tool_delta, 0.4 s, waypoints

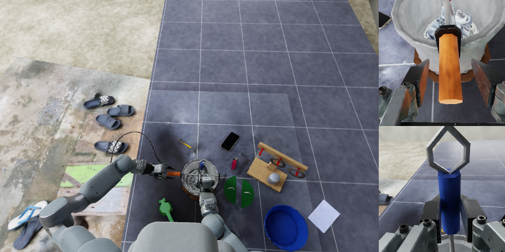R 46 1045 359, -12 19 97, 99 0 12, 20. L -108 1208 364, 82 58 1, -5 8 -100, 48. Camera 1434, -1 87 49, 100 1 0

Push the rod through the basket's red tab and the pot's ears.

R481500504500500500480 L508499438501501499501
